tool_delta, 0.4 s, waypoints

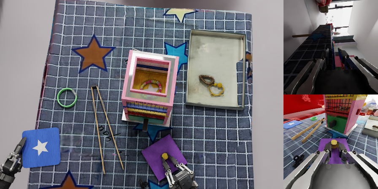R 78 1109 94, -47 42 78, 86 0 52, 20. L -405 1152 152, 40 1 92, 1 -100 0, 30. Camera 1155, 0 96 27, 100 0 0

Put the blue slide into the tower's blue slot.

R540515484506502497480 L500500501500500500470
